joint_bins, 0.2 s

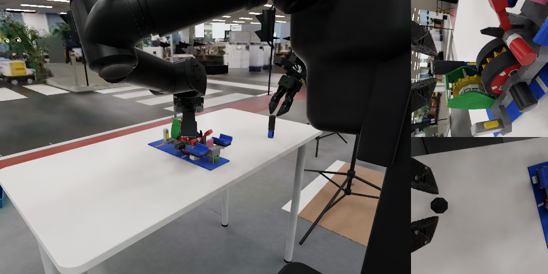R joints -83 -95 107 -112 -34 14 45, 341 -370 104, 16 46 -87, 95 -31 1, 37. L joints -69 48 -98 -114 -106 -8 -27, 494 -23 154, 64 -61 -47, 69 72 0, 36. Camera -232 644 403, 65 -68 -34, -72 -70 0

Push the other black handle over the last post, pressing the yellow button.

129 131 130 129 127 127 125 101 128 128 128 128 128 128 128 100
